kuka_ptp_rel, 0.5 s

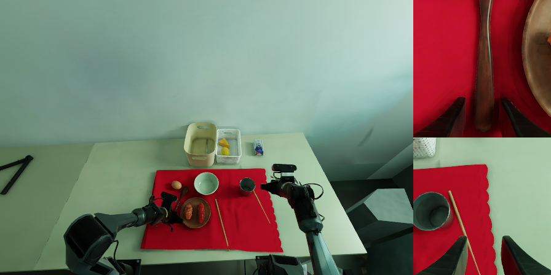R joints -6 61 -46 -1 47 1, 265 -336 217, 56 -7 -83, -14 -99 0, 31. L joints -38 98 -32 13 14 -27, 233 139 16, 28 -11 -95, -39 -92 0, 32. Camera -76 -53 920, 67 0 -75, -3 -100 -3

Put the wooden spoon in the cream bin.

R: GRIP(32.2)
L: PTP_REL {A1 0.00, A2 0.05, A3 0.11, A4 0.12, A5 -0.37, A6 -0.26}
L: GRIP(0.0)
